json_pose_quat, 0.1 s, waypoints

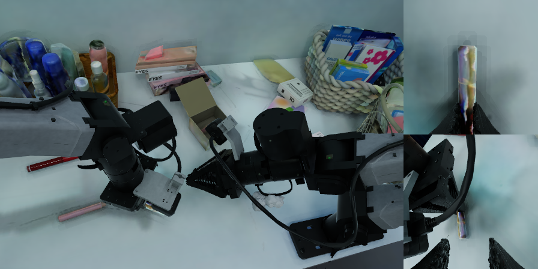R 139 -118 88, 25 79 -55, 61 -58 -55, 34. L 138 -12 15, -14 -19 -97, -83 55 2, 12. Camera -86 -8 574, 53 -24 -81, -23 -96 13
{"right": {"position": [0.139, -0.118, 0.088], "rotation": [0.396, -0.849, -0.236, -0.259], "gripper": 0.034}, "left": {"position": [0.138, -0.012, 0.015], "rotation": [0.107, 0.470, -0.875, 0.049], "gripper": 0.012}}

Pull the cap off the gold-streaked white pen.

{"right": {"position": [0.147, -0.106, 0.083], "rotation": [0.407, -0.845, -0.203, -0.282], "gripper": 0.035}, "left": {"position": [0.162, -0.018, 0.042], "rotation": [0.214, 0.508, -0.825, 0.125], "gripper": 0.000}}
